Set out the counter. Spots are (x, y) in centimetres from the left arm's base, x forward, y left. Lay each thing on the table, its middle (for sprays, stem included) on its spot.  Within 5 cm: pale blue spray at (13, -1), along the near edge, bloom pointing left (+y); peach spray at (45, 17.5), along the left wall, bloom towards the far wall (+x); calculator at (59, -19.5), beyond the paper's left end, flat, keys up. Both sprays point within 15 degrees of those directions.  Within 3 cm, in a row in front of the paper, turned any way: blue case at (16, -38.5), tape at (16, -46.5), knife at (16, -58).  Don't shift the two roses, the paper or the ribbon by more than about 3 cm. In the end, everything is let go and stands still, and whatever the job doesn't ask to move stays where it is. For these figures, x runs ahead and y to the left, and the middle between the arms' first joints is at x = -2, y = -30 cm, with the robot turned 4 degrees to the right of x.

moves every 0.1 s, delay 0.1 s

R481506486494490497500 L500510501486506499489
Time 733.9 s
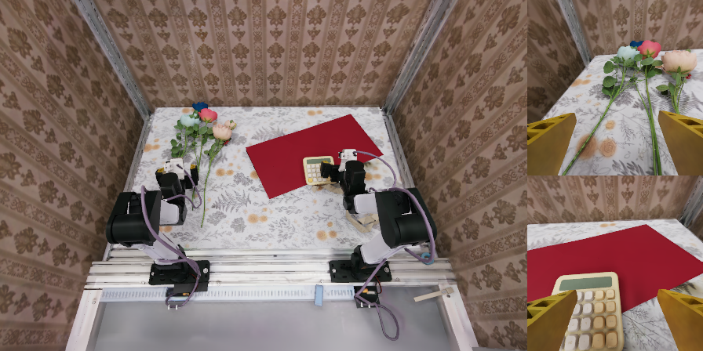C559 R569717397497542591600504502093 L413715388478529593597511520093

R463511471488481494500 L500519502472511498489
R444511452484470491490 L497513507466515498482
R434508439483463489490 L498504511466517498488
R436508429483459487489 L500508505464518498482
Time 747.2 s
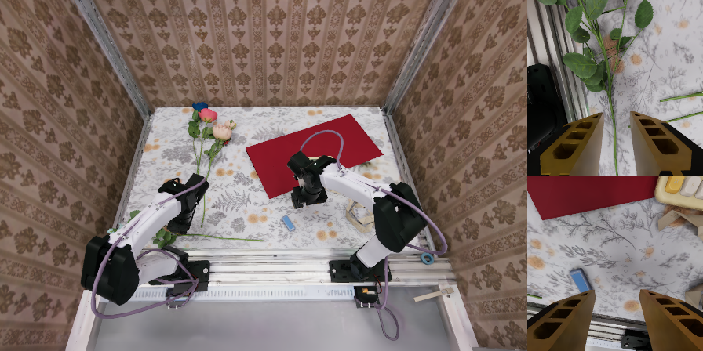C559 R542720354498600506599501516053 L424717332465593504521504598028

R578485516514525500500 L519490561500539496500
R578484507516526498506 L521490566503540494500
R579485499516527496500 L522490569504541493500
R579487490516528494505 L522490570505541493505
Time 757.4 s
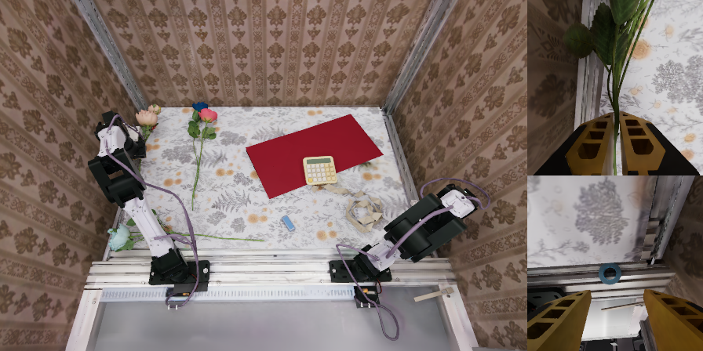C559 R630725317506597477600494499061 L368726406494596527598501518004

R490496493496499506500 L504529499497502498497
R490496493497499506500 L504526499497502498497
R491497494497499506500 L504525498497502498497
R492498495498499505500 L504525498497502498497
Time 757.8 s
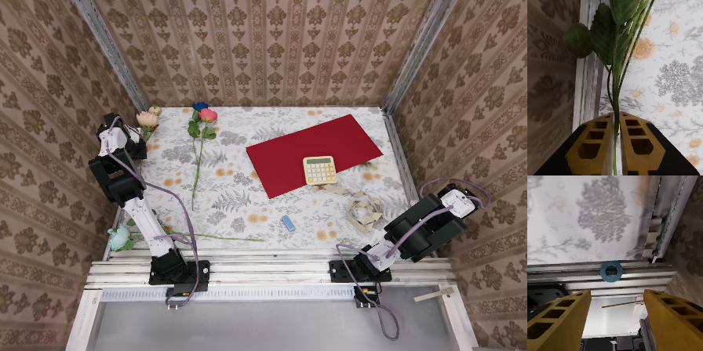C559 R629724316504597476600496500061 L368727406494596527598501518004

R495499496498500504500 L505525497497502498497
R497500498 L505522497497502498497
L504514498498502499497
L502504501
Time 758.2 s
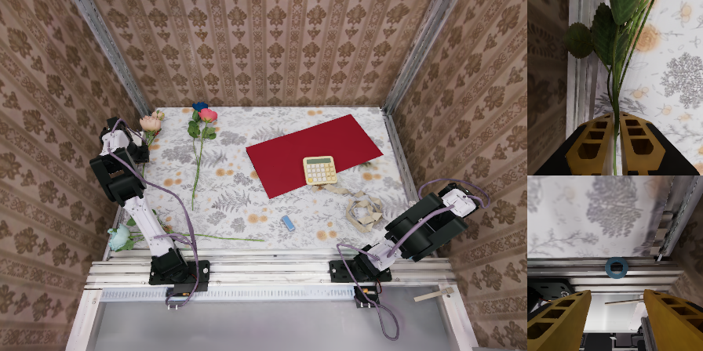C559 R627724315500596474600500501061 L369734405496597524599499517004

L501498502
L501498501
L501498500
L501498499
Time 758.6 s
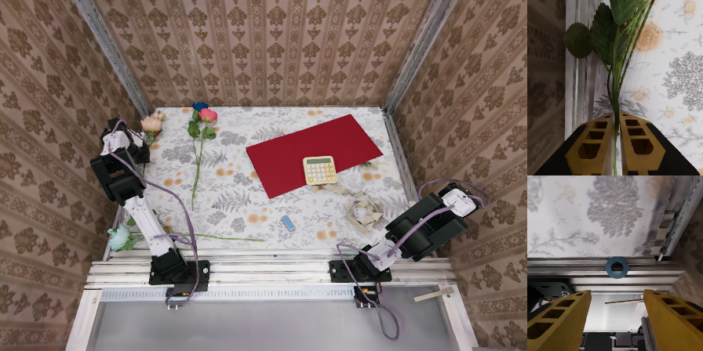C559 R627724315500596474600500501061 L369734405496597525599500516004

L500498499
L500498499
L500497500
L500497500
L500497500
L500498500
R506513500502500497500 L499500501
R511525499503499495500 L499503501
R508535495502499496500 L500503501
R503539491 L500503500
R501533491501499499500 L500503500
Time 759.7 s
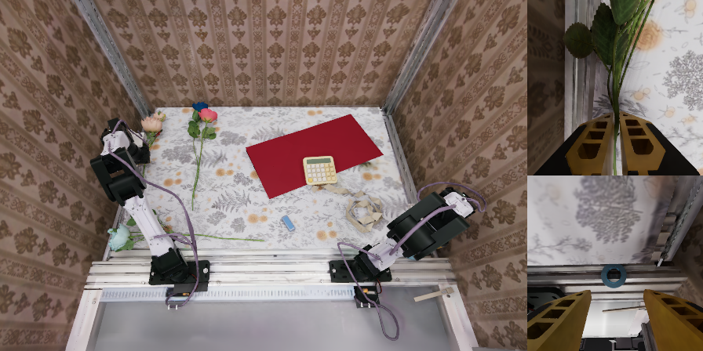C559 R628731314501597474600499501061 L369734405496597525599500516004

R502527492 L500502500
R501521493500499499500 L500503501
R498517493499499500500 L499504501
R497512494 L499504501
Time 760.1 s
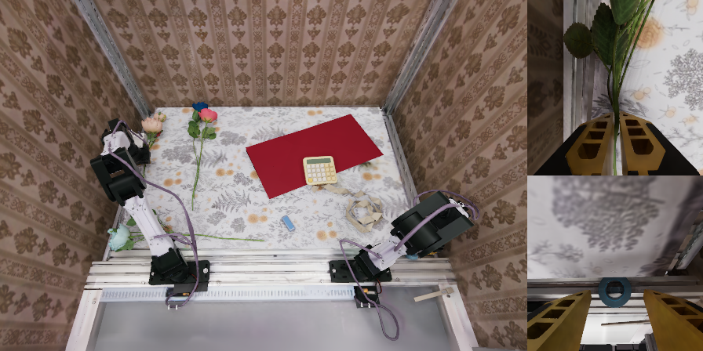C559 R628737313501597475600499500061 L369735405496597525599500516004

R497509494 L499503501
R498507494 L499502501
R497506494 L499502501
R497506494 L500502501
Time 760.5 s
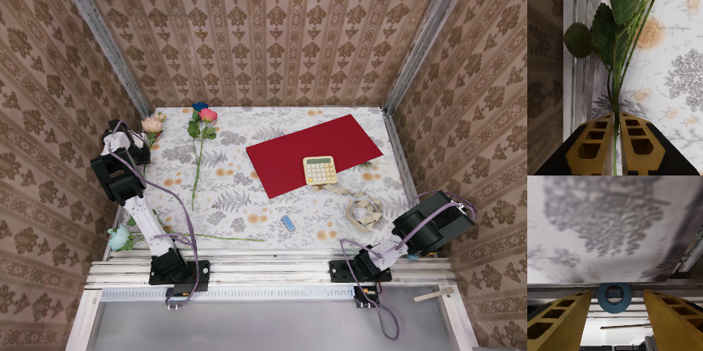C559 R628738313501597475600499501061 L369735405496597525599500516004

R496506494 L500502501
R497505495 L500502500
R499503497 L500502500
L500502500
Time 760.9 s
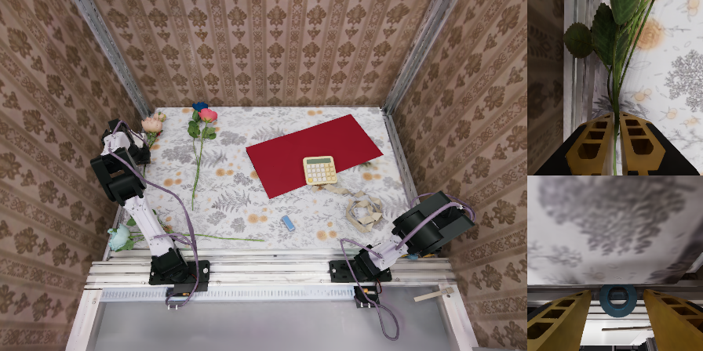C559 R627739311501597474600500501061 L369735405496597525599500516004

hold
hold
hold
hold
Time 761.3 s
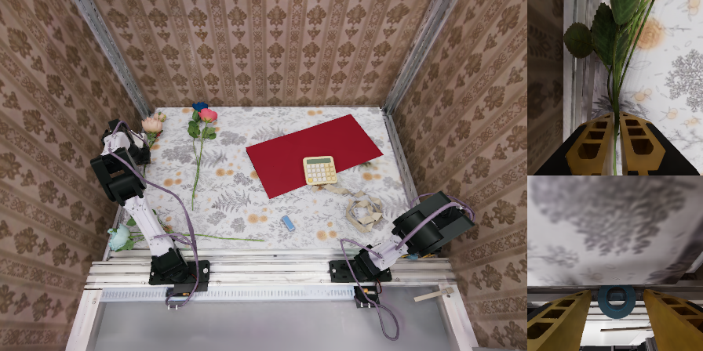C559 R628740311501597474600499501061 L369735405496597525599500516004

R500499500500500501467
R500499500500500501467
R500499500500500500482
R500499500500500500489
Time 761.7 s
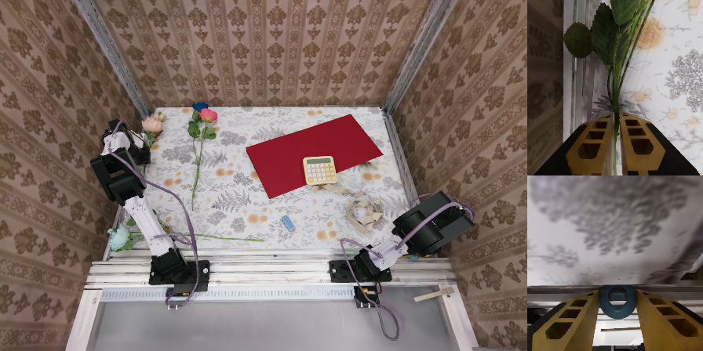C559 R628740311501597474600499501040 L369735405496597525599500516004

R500499500500500500489
R500499500500500500489
R494487501499501503490
R487475500498502506490
R489457508499503504490
R494443518501504500490
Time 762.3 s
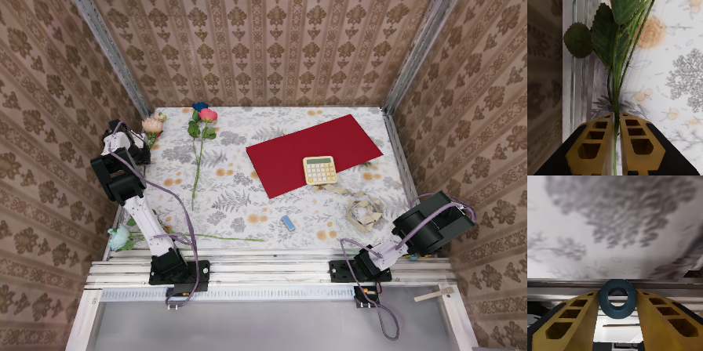C559 R626736310497596472600503501040 L369736405496597525599500516004

R490447543508503493490
R481458561514501489490
R462473569518499489490
R453479571523500490490
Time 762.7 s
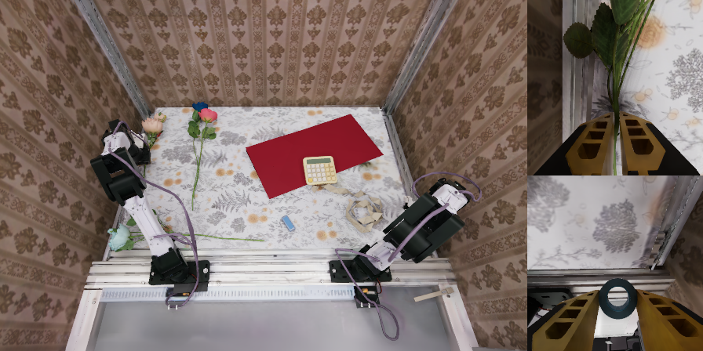C559 R623723326510598480599492508040 L369736405496597525599500516004

R442483564526501493490
R434488557527502497490
R428492550528502500490
R427492548529502502490
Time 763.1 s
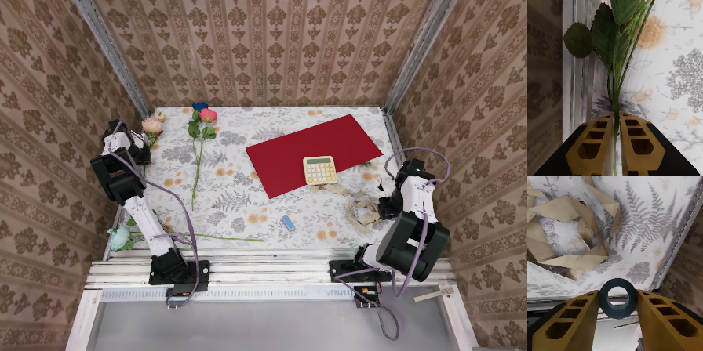C559 R603719343518598502597482517040 L369736405496597525599500516004

R423494542530502505490
R421494538531502508490
R418496530530502512490
R416496525529502515490
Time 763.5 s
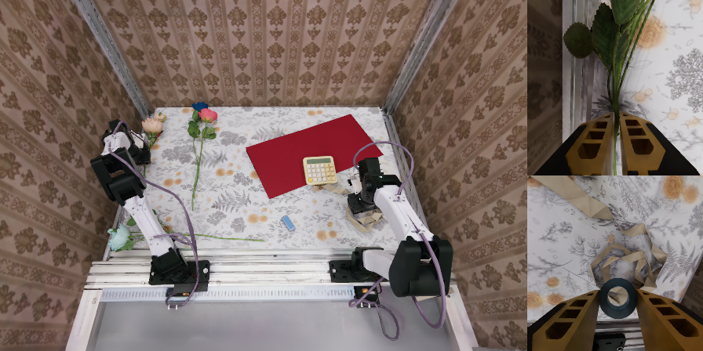C559 R577719350512596525595482524040 L369736405496597525599500516004

R417496513528503518490
R417495505526503520490
R419496495524502523490
R420496491522501525490
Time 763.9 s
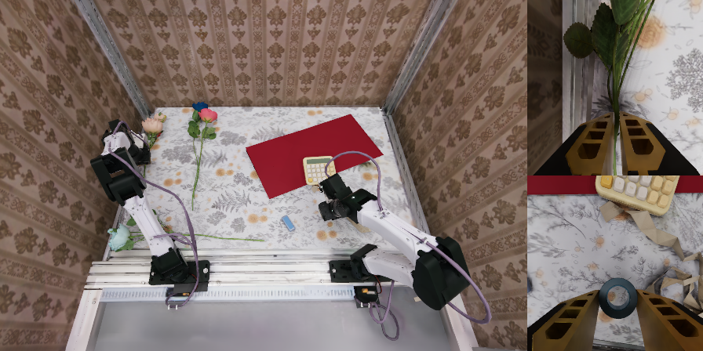C559 R551723347496591541594489533040 L369736405496597525599500516004

R444509496517502521490
R464519504512503517490
R483523511508506512490
R487521510506505509490
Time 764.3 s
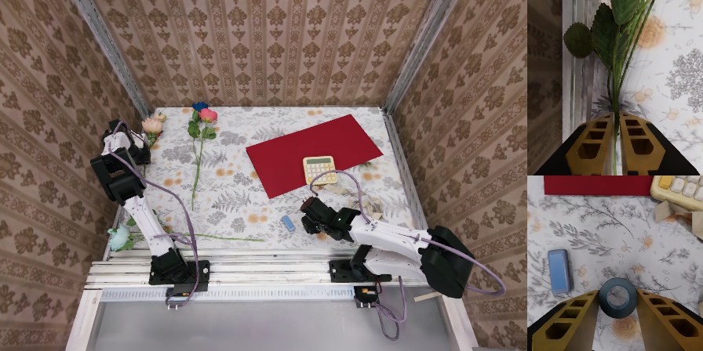C559 R542732341488588546593494536040 L369736405496597525599500516004

R488510510506504508490
R490504509506503507490
R491500507505503506490
R493500504504502505490
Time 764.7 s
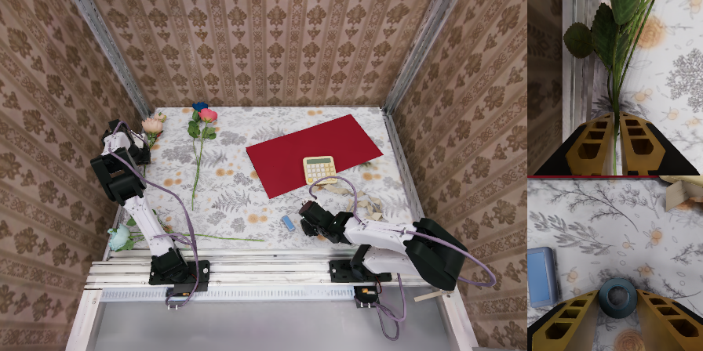C559 R541736342487587548594495535040 L369736405496597525599500516004

R494500503503502505490
R495500501502502504490
R495500501502502504490
R495500501502502504490
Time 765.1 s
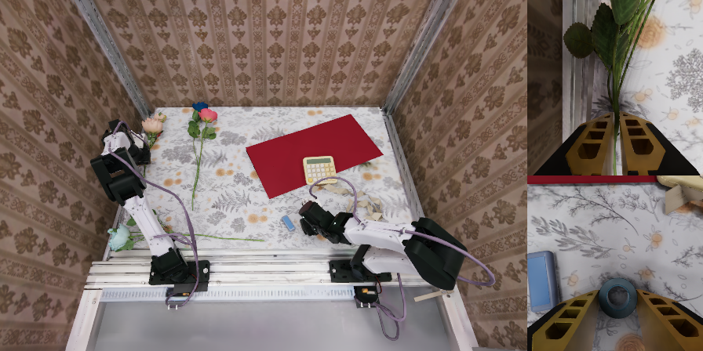C559 R540736343486586550594496534040 L369736405496597525599500516004

R496500501501501503490
R496500500
R497500500
R498500499
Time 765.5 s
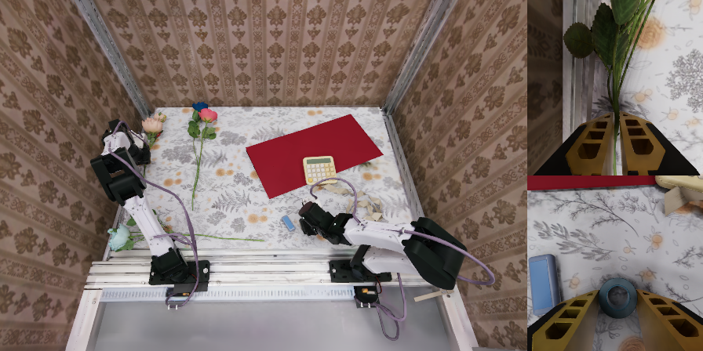C559 R540736343485585551595497532040 L369735405496597525599500516004

hold
hold
R499500499500500501519 L500500499500500500525
R499499499500500501519 L500500500500500500525
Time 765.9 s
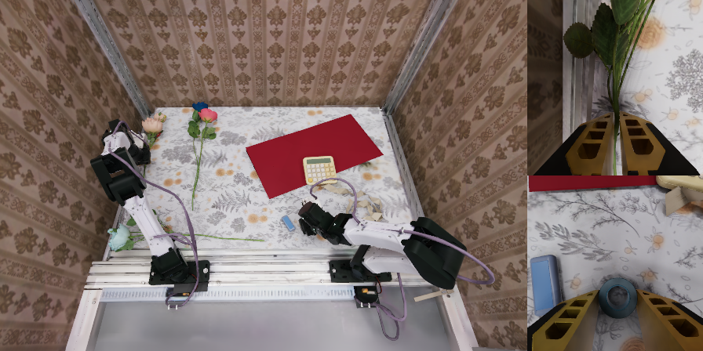C559 R539736343485585551595497532041 L369736405496597525599500516007

R499499500500500501514 L500500500500500500518
hold
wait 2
R505487495497499497500 L503486494497500499500
R511475490495499494500 L506472488495500497500
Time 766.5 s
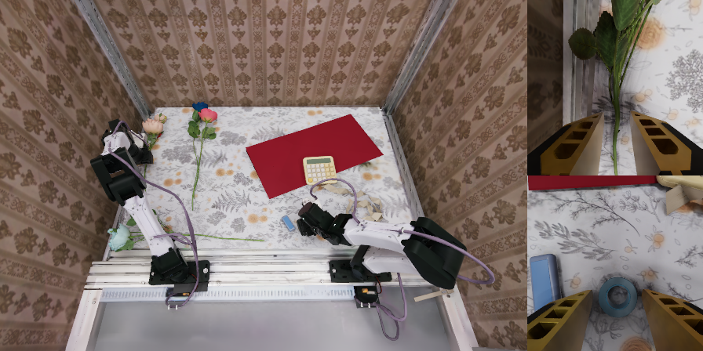C559 R540736343485585550595498533057 L369735405496597526599500516028

R514457499496500495500 L506454492497501498500
R514444510499502498500 L506443494499501499500
R534455523500509499495 L528446494504507500500
R554471530500514498495 L548452491509512501500
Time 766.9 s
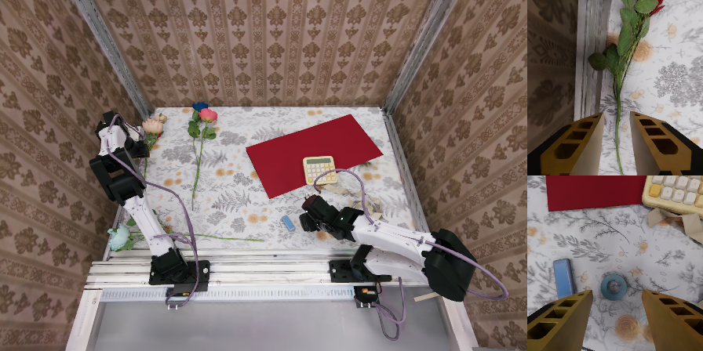C559 R543722346485585550596500528056 L368723408495596528599501516028

R572485525499518497493 L573465484510518500505
R574487519499517497500 L585476485511522500505
R573486508499517498494 L585484488512522500506
R572487500499516498500 L582489487512521499500
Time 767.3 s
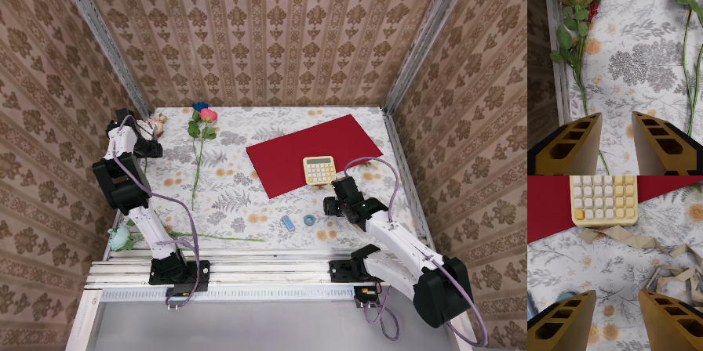C559 R566720353500586551600499501048 L389717402501595532600499500033

R570487488499516498494 L580489486513521499500
R569486481500516499500 L579488486514520499500
R566486473501517498495 L580487487514520498505
R563487468501517498500 L580488487514520497505
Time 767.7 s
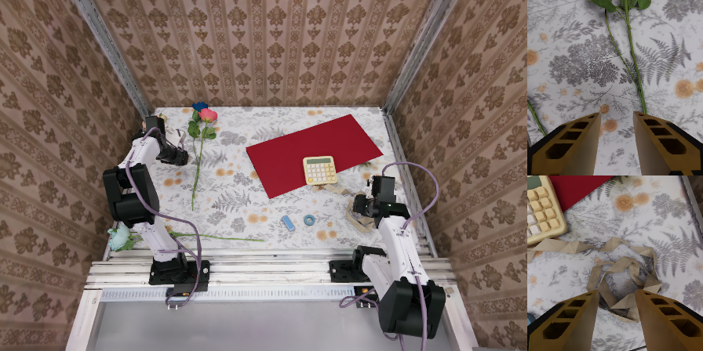C559 R592718350516587547596499471042 L416717397510592537598499478036

R559489461501516498500 L580489487513519496500
R558490457501517498500 L579491485513518495500
R554491451501517497500 L579492485512517494500
R551491448501516496500 L580492484512517493500
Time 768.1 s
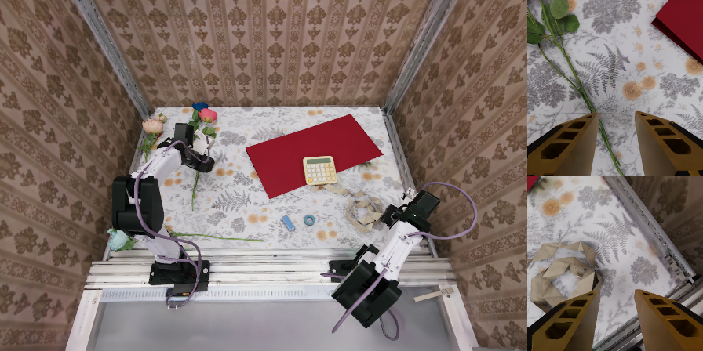C559 R617718332531587539578499438040 L446717392522588542588500453040

R544493443501516496500 L580492484512517493500
R540496439500517496500 L580492484511517492500
R529496435500517496500 L579492484511517491500
R521495432500517495500 L578494484511517491500
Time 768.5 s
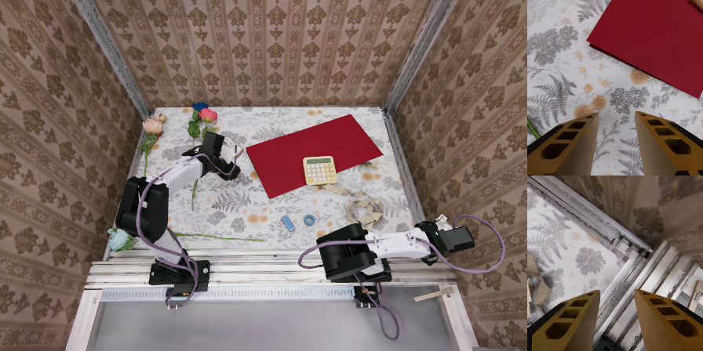C559 R629720310540588526555500417040 L473716387537583543575501434040

R511494430499517494500 L576500483509517492500
R503495428499518494500 L576507481506517493500
R497495439499516495500 L562510483504514495500
R494495449499514496500 L552504487503511495500
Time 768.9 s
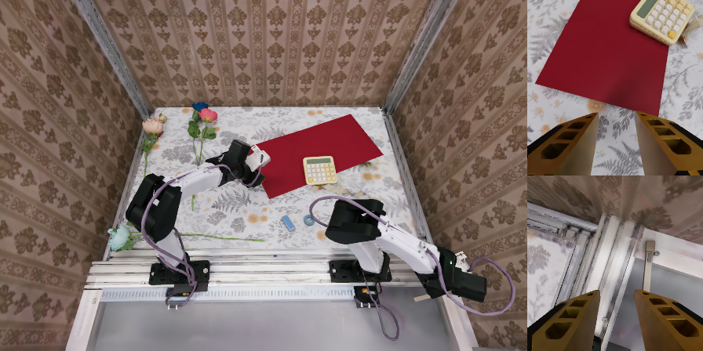C559 R629723285545588513526501403040 L496720379548579537560501420040

R499492472499505496500 L533494497504506494500
R504490486498499495500 L520488504504502494500
R508488495498496495500 L510489505503500495500
R508488497498496495500 L507491504503500496500
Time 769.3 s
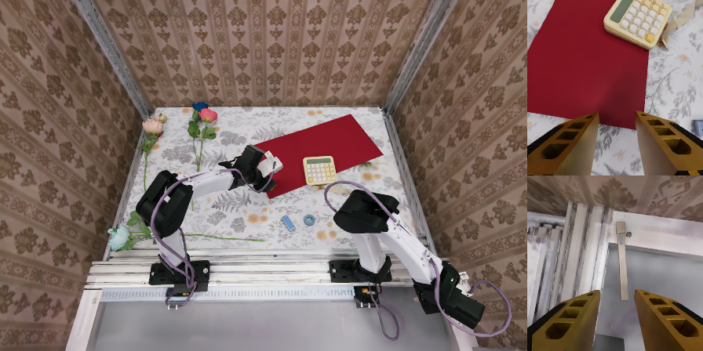C559 R626724279545588510519502402040 L503720378551578536556502417040

R508488496499497495500 L507492503502500496500
R508488496499497496500 L506493503502500496500
R507490496499498496500 L505494502502500497500
R503495499 L504495501
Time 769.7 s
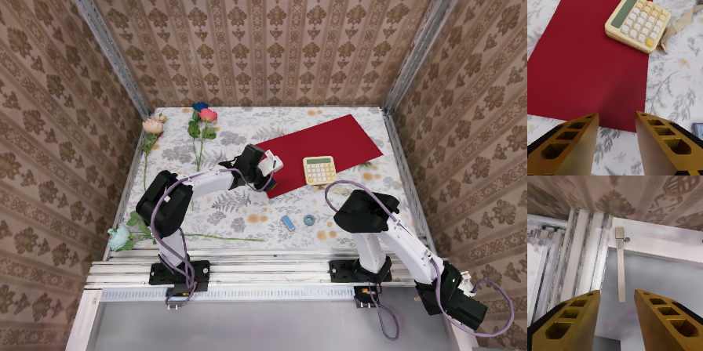C559 R628722278548587510521500402040 L504719379553576537556502417040

L502497500
L502498499
L501499498
hold
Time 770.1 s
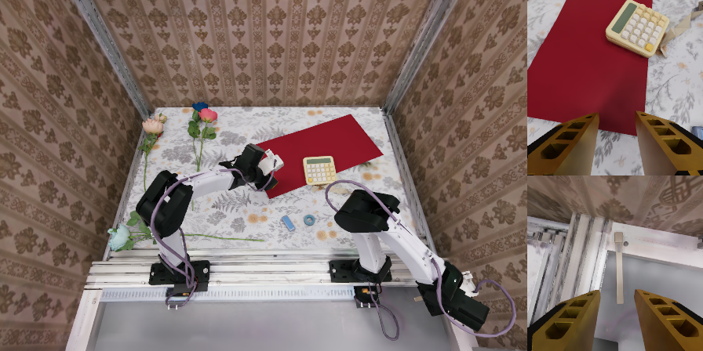C559 R629721278549586511522499402040 L504719379554575538556502417040

hold
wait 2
R511509495498502498500
R523517489496504496500
R526528490497503497500
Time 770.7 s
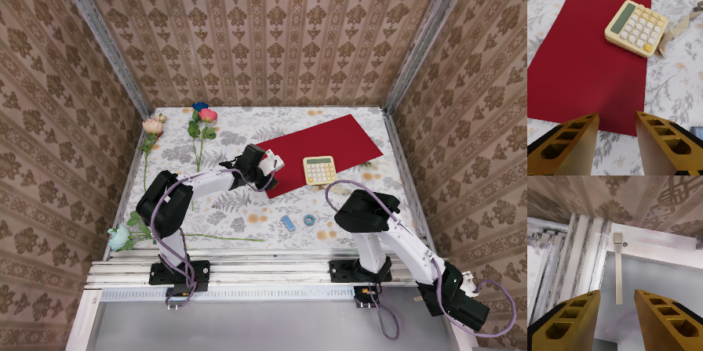C559 R631721277552585509522497402040 L505718379554575538556502417040

R523534494498503499500
R517531497498503500500
R514525498498503499500
R510520499498503500500
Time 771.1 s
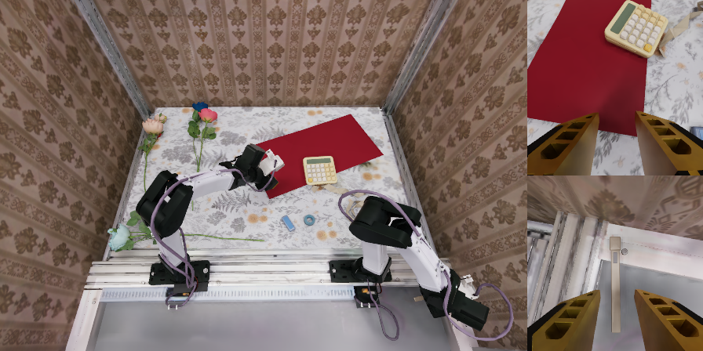C559 R635730277550586511523500403040 L505718379554575538556502417040

R504519501499503502500
R501514501499502502500
R499511500499503502500
R499509500499503502500
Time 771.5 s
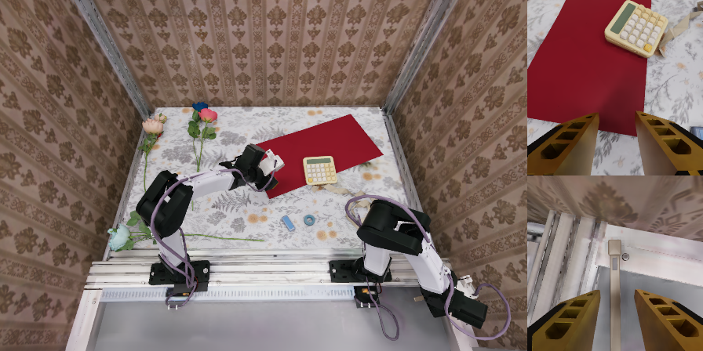C559 R638734278550586511522500403040 L505718379554575538556502417040

R498509500499503503500
R497509501499502503500
R496509501499502503500
R497507501
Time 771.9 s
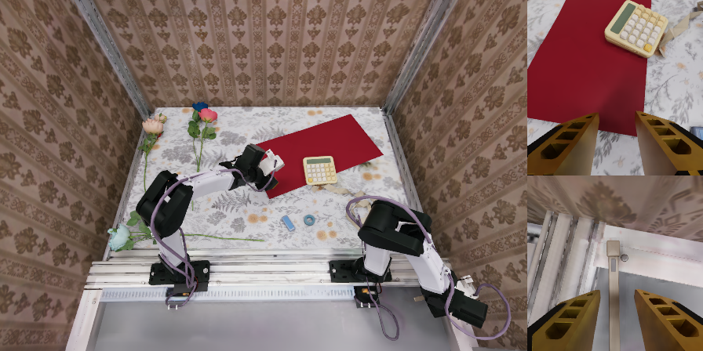C559 R637735278550586510522499402040 L505718379554575538556502417040

R498504500
R500502499
hold
hold
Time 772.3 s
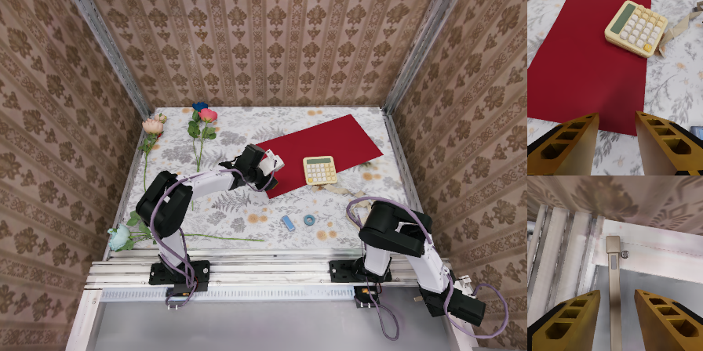C559 R637736277549587509520499402040 L505718379554575538556502417040

hold
hold
R500500501501500500460
R500500501501500500460
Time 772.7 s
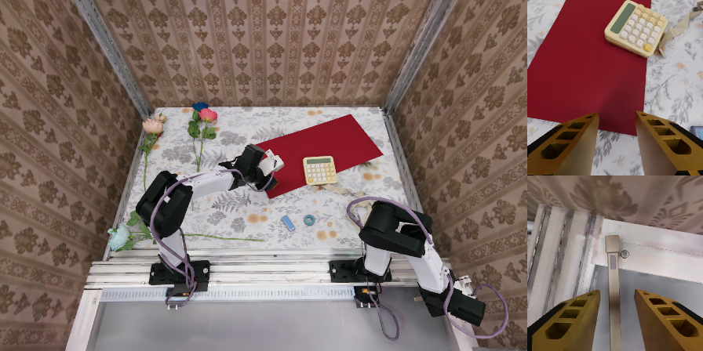C559 R637736277549587509520499402017 L505718379554575538556502417040

R500500501501500500483
R500500501501500500489
R500500501501500500489
R500500501501500500489
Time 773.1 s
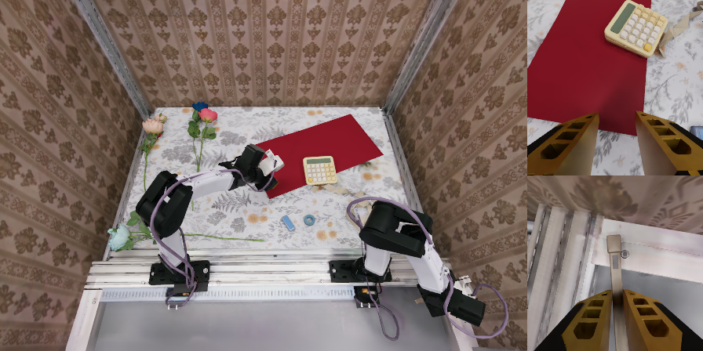C559 R637736277549587509520499402012 L505718379554575538556502417040

R484489506503499503490
R468477511506497507490
R466460515505497506490
R473446516503497503490
R489452537501490499490
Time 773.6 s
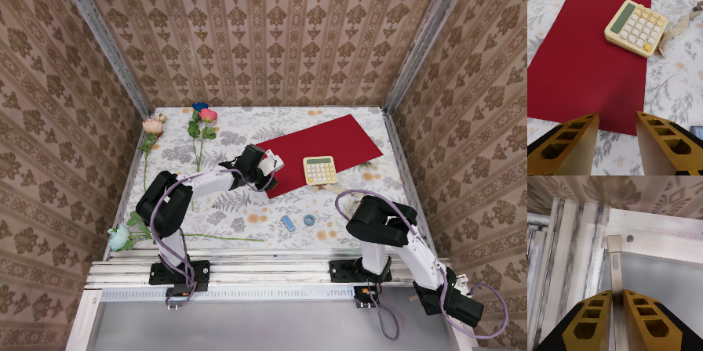C559 R630727279546588510519501402012 L505718379554575538556502417040

R498465557500485499490
R497480577501476500490
R494487578500475501490
R485491572499474501490
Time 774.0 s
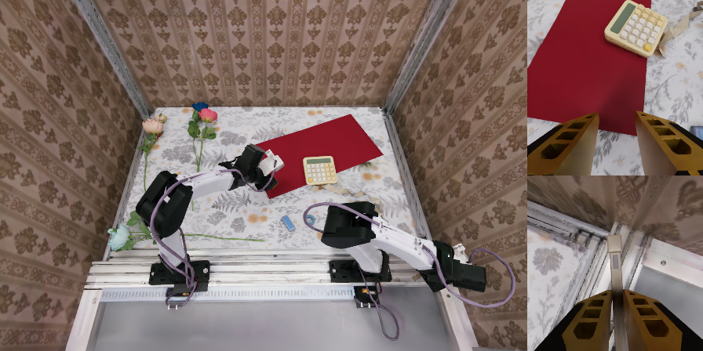C559 R630719299545587522543500410012 L505718379554575538556502417040

R479494569499473500490
R469495563499473500490
R462496560498473499490
R453498553498473499490
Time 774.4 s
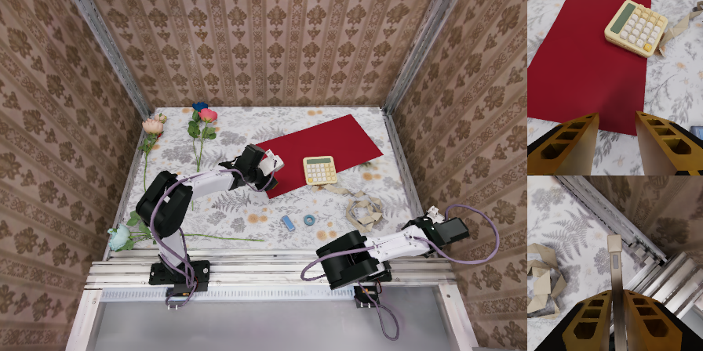C559 R619718328530587539579500438012 L505718379554575538556502417040

R448499548498473499490
R443499537499475498490
R440499530500476498490
R437500520501480497490
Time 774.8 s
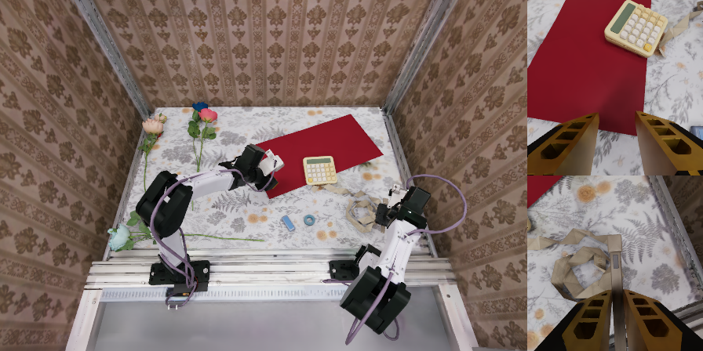C559 R597719344511588546597501475012 L505718379554575538556502417040

R436501514502483497490
R436506505504484498490
R438508501507486499490
R462519502508492499490
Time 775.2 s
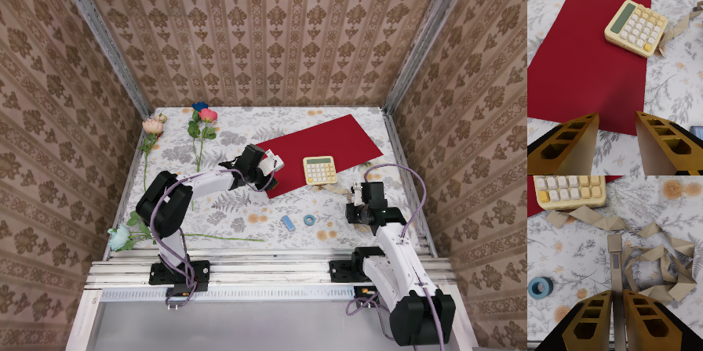C559 R570723344495589545600501508012 L505718379554575538556502417040

R483526508509498499490
R502527511508505499490
R504521511507504499490
R503512511506502499490
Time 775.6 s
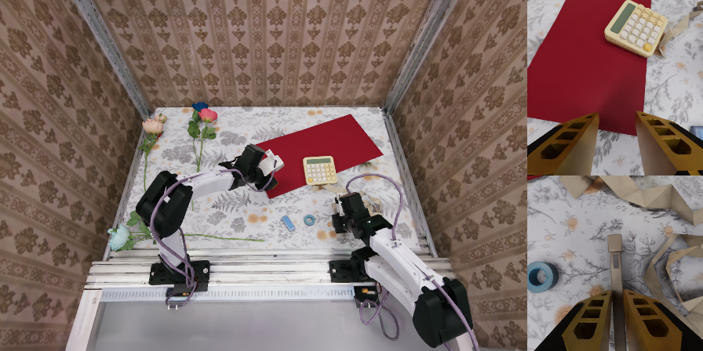C559 R566734342494589545599501512012 L505718379554575538556502417040

R503507508505502498490
R503501509505502498490
R504499506504502498490
R504499505503502498490
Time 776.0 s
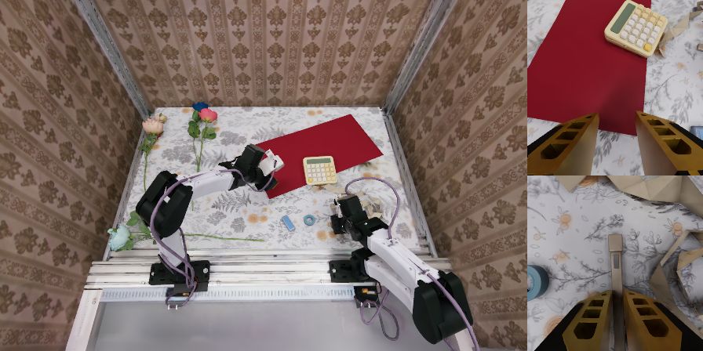C559 R566736343493588547599501512012 L505718379554575538556502417040

R505499504503501497490
R505498504503501497490
R505498503503501497490
R504498503502501498490
